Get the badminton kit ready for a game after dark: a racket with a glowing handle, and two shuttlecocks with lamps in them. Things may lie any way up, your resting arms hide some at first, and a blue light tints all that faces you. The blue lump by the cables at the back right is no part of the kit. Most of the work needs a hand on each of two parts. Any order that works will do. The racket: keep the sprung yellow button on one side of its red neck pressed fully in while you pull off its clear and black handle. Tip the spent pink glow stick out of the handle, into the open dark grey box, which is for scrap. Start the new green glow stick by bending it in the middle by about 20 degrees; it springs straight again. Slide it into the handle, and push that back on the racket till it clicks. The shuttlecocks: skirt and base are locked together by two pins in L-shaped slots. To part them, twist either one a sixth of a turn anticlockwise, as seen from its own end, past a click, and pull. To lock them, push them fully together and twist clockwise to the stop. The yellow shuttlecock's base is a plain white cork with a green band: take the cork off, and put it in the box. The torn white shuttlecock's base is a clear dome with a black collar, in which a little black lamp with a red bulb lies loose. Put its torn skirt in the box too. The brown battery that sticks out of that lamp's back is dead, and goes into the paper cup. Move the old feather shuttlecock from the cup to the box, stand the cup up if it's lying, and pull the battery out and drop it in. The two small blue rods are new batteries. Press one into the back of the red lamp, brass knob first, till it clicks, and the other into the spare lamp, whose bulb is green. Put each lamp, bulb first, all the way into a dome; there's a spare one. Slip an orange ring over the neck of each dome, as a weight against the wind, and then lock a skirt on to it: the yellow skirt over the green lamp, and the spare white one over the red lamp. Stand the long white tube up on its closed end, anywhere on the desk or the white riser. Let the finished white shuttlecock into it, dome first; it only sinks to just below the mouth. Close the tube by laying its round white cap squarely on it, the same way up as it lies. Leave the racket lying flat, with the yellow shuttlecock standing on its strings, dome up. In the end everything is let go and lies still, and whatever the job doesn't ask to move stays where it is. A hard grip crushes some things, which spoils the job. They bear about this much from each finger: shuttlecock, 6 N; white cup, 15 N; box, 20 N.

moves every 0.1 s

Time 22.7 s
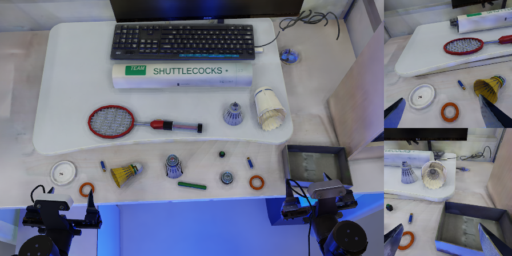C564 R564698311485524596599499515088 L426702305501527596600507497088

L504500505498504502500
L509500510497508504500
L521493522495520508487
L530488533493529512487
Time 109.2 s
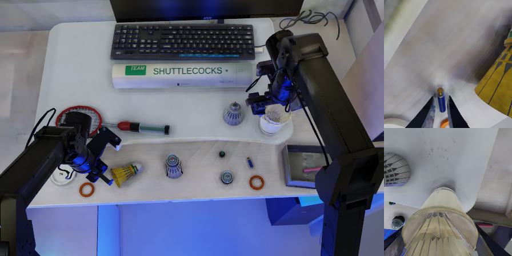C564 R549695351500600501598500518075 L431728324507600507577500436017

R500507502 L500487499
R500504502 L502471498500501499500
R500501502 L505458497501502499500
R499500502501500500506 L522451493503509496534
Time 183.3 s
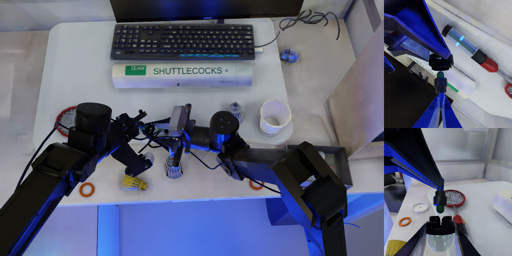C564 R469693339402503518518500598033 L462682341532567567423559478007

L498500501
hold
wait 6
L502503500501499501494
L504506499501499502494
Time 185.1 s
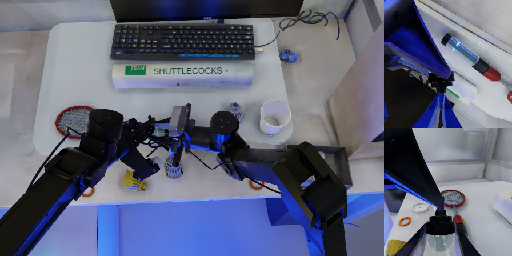C564 R469693339402503518518500598033 L466686341531567568421558479007

hold
hold
hold
hold
L501502500
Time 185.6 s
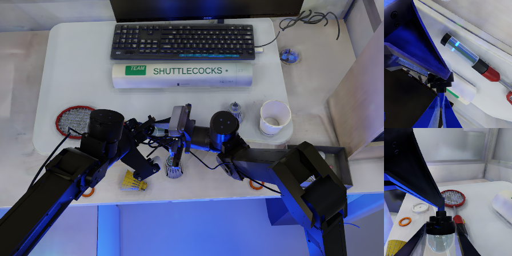C564 R469693339402503518518500598033 L466687341530567568422558478007

L502503499
L503504499
L504505499
L504505500
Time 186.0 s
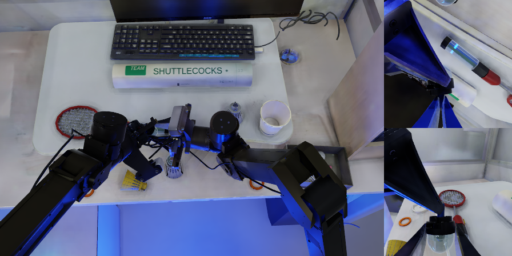C564 R469693339402503518518500598033 L467689340530567568422558478007

L504504499
L502502500
hold
hold
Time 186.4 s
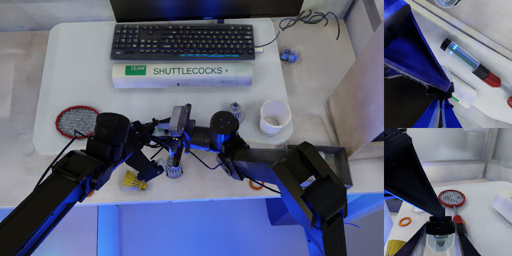C564 R469693339402503518518500598033 L467689340530567568422558478007

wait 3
L501501499500501499514
L501500499500501499505
hold
hold
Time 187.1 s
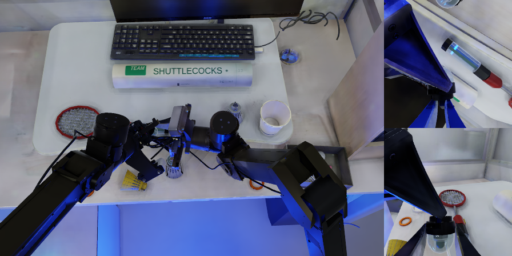C564 R469693339402503517517501598033 L468689341531566569422559478012

hold
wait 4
L500501499499500501504
hold
hold
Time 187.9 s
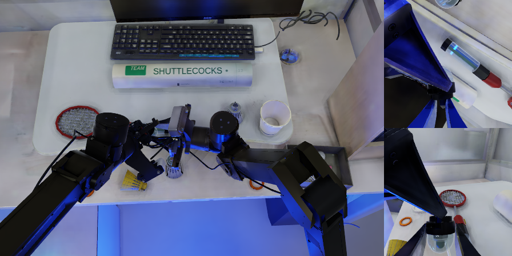C564 R469693339402503517517501599033 L467689340530566568422558478014

hold
hold
hold
hold
